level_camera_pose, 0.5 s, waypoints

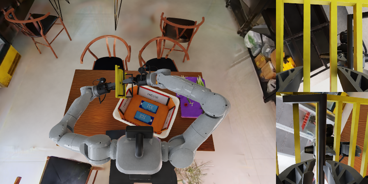R -96 895 538, -92 37 15, 40 84 36, 17. L -129 953 562, 95 -29 15, -21 -90 -39, 43. Camera 1305, -1 89 47, 100 2 0
R476724385408537515540584536017 L468738391595471515479410461043

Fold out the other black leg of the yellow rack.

R474724385403523509525589539013 L468739390595472514479410461030
